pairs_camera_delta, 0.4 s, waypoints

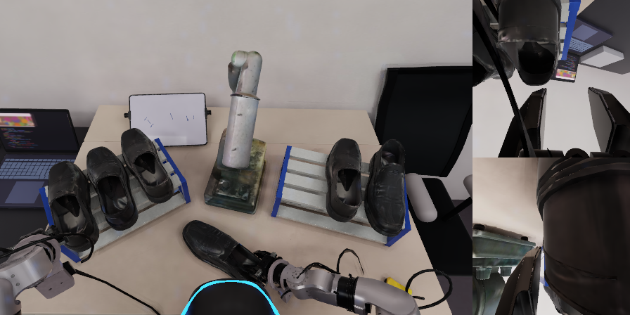R 42 278 766, -57 2 82, -65 61 -46, 38. L -398 163 586, -46 -6 89, -82 40 -40, 34. Camera 837, 2 -61 -79

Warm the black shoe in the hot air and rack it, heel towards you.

R: position x=-1 y=-1 z=+7 rotation rx=+0.3 ry=+0.6 rz=-0.1 grip=-38 | L: position x=+0 y=+0 z=+0 grip=+1
